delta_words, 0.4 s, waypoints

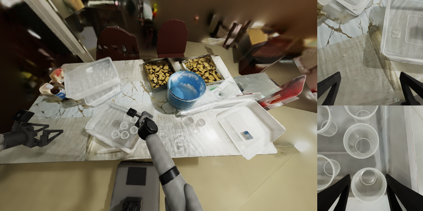R -125 576 172, -41 89 20, 44 0 90, 51. L -529 434 94, 16 85 51, 96 0 -28, 89. Base. Camera 621, -2 89 45, 100 2 0

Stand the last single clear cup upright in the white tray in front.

R left 4 up 79 near 7 tipnear 1 cw 5 tipleft 1 open 11 L right 0 open 1 B500500500
